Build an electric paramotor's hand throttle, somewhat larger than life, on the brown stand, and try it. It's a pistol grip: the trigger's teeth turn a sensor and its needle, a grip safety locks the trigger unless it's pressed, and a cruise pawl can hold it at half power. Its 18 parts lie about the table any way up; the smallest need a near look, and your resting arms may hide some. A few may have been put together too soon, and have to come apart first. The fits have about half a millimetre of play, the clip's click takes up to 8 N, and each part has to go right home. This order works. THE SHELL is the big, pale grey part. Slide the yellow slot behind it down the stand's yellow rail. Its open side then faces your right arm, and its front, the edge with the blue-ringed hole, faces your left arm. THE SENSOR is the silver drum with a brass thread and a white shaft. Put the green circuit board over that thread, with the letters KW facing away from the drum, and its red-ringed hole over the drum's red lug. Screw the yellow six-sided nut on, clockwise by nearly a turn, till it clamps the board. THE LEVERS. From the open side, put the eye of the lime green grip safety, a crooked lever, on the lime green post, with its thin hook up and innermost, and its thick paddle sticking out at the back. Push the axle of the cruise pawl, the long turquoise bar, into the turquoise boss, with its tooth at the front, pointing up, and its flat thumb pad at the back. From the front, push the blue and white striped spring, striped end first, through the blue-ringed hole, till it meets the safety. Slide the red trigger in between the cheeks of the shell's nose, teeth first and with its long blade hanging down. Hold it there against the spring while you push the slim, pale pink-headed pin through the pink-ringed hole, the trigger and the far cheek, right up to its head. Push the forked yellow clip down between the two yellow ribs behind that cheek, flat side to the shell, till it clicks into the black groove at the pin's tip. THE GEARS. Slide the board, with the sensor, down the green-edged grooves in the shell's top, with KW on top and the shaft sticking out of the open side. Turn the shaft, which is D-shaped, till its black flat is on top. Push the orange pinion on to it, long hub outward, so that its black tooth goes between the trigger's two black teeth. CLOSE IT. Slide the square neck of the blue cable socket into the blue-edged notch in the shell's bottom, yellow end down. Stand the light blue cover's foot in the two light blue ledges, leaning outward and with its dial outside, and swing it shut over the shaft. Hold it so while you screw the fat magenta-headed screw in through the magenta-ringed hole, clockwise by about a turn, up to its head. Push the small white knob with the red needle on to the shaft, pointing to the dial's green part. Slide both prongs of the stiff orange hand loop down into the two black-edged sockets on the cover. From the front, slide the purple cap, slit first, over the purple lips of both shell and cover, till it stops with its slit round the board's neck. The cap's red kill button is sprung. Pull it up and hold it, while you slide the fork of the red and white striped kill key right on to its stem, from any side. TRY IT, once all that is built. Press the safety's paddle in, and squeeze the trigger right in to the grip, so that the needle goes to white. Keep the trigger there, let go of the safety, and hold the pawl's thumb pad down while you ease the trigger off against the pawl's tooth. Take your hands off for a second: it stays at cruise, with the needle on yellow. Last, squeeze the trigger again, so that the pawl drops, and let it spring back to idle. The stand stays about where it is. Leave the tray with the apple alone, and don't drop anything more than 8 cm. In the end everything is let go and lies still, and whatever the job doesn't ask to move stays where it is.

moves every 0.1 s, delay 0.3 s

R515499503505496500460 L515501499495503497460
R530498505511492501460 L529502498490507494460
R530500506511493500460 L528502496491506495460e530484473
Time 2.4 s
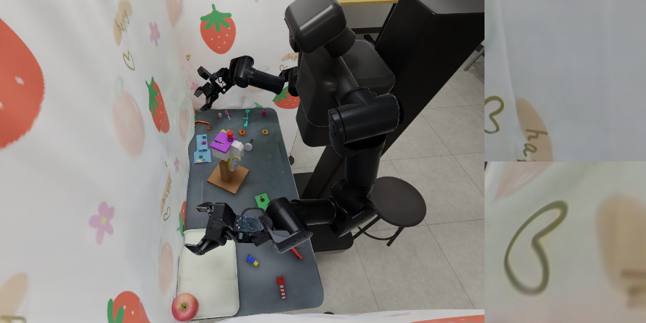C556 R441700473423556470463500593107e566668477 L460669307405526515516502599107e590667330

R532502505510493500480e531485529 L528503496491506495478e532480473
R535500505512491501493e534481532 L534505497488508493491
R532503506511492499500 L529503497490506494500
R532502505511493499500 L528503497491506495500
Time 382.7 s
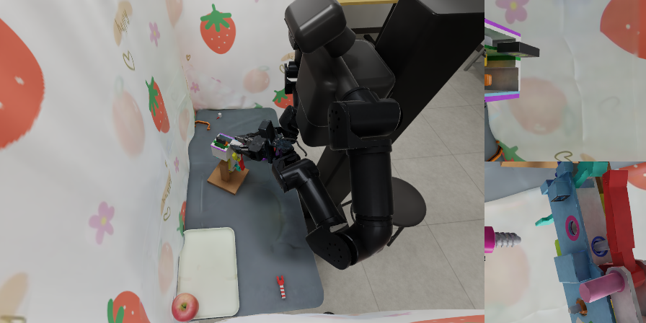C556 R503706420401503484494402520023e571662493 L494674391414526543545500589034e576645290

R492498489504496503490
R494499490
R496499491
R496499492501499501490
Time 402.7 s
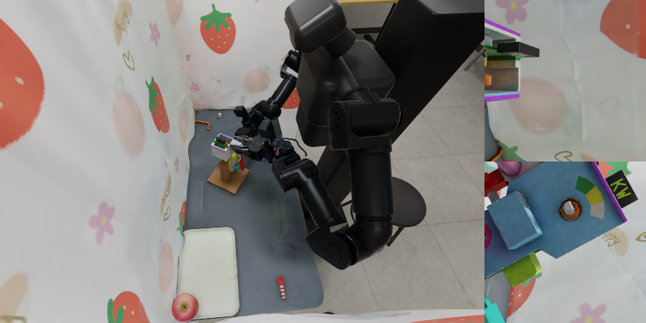C556 R493704403455499411418540541043e571659498 L494674391414526543545500589034e576645290

R497500501518501535500
R497498502518501537500
R497500502519501537500
R497498502519500537500
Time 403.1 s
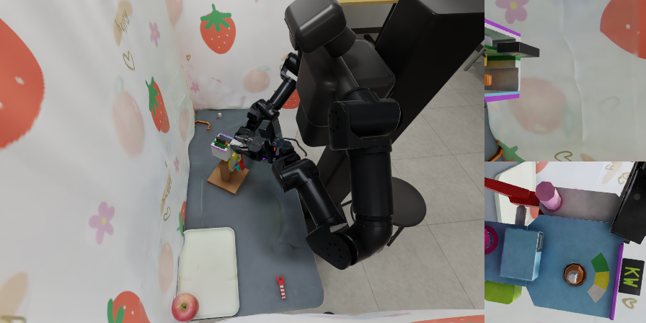C556 R494705403455500410412479544043e570661495 L494674391414526543545500589034e576645290

R498497501517500535500
R498498502516501533500
R500499502518500534500
R501498501519500535500
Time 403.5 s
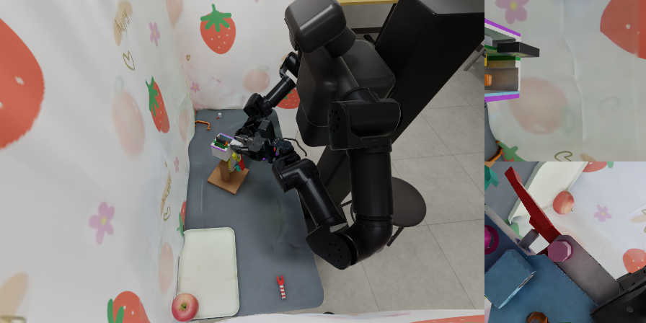C556 R493705403455501411440426530043e570661495 L494674391414526543545500589034e576645290

R502497501519500538500
R503498500520500541500
R504499499521499541500
R505499498521499539500
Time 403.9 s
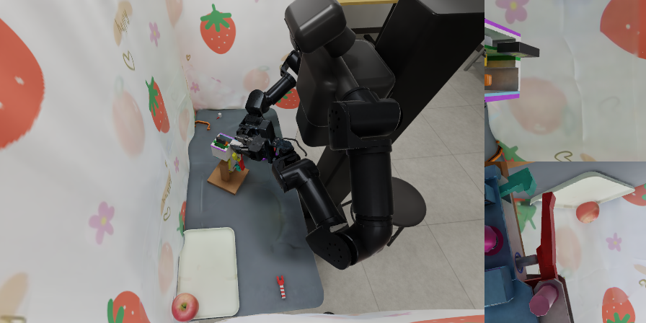C556 R492705403454501411488401505043e572660496 L494674391414526543545500589034e576645290

R504499499511500522500
R504499499502500504500
R503501499
R502500499
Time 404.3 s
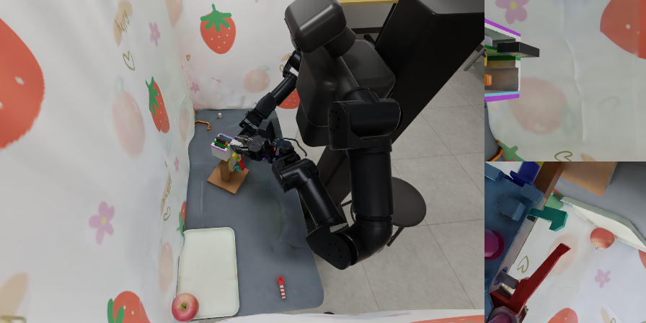C556 R492705404454501411543413477043e575659497 L494674391414526543545500589034e576645290

R502501500
R502501500
R502501500
hold
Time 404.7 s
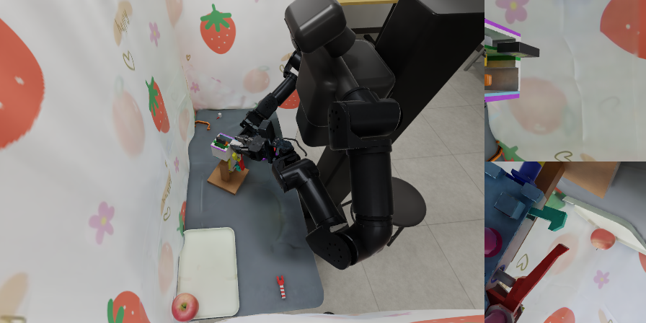C556 R493704403454501411545414476043e576659497 L494674391414526543545500589034e576645290

hold
hold
hold
R503500499
R505500499
R504501499
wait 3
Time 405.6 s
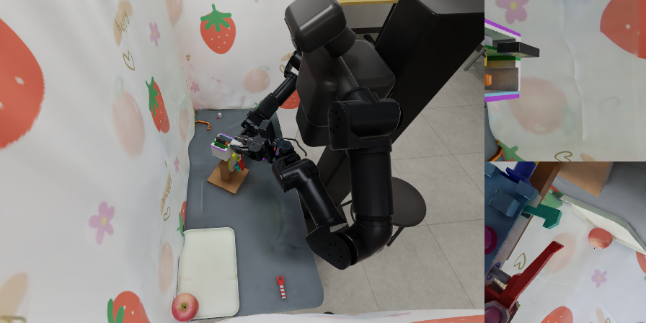C556 R494705403454501411545414476043e577659497 L494674391414526543545500589034e576645290

R499500500499500500460
R499500500499500500460
R499500500500500500470
R499499500500500500479
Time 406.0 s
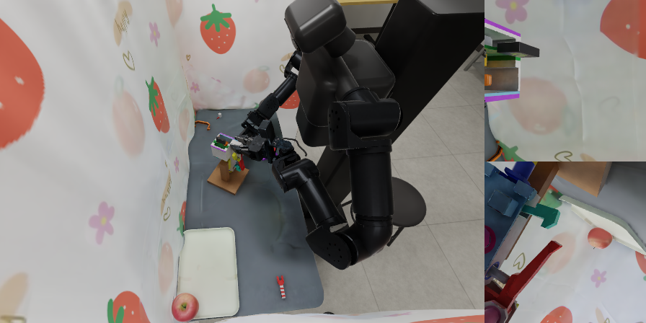C556 R495705403454501411545414476037e577659497 L494674391414526543545500589034e576645290

R499499500500500500479
R499499500500500500479
R499499500495500492490
R499499500491500484490
R499499500489499478490
R499499500487499474490
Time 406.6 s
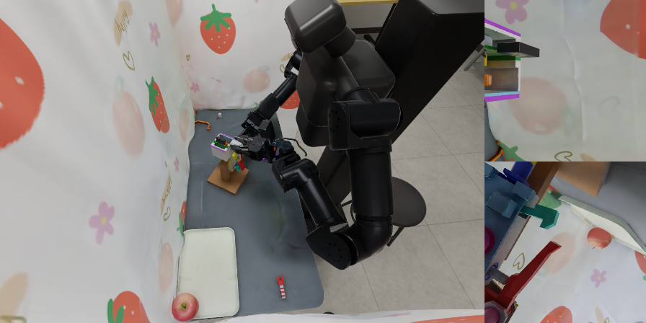C556 R495705403454501411542412478023e577659497 L494674391414526543545500589034e576645290

R499500500487500475490
R499500500488500476490
R499500500488500477490
R499500500489499479490
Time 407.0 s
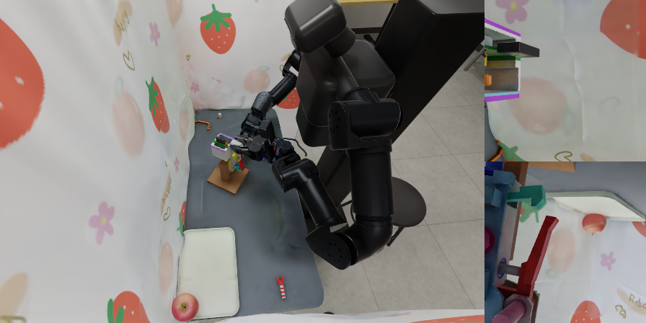C556 R495705403455501411509401494023e574659498 L494674391414526543545500589034e576645290

R499501500489499480490
R499501500489500480490
R499501500490500481490
R500501500490500481490
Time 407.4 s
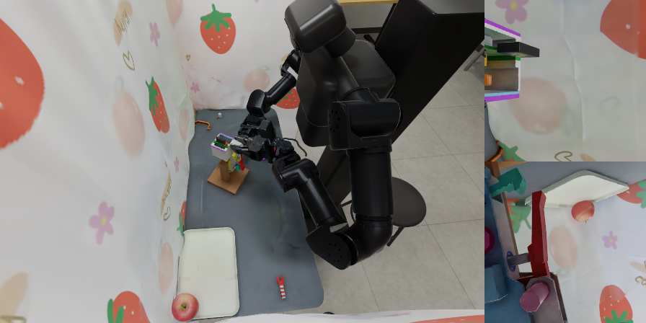C556 R495705403455501411475404512023e572659497 L494674391414526543545500589034e576645290

R500501500490500481490
R500501500490500481490
R500501500490500480490
R500501500490500479490
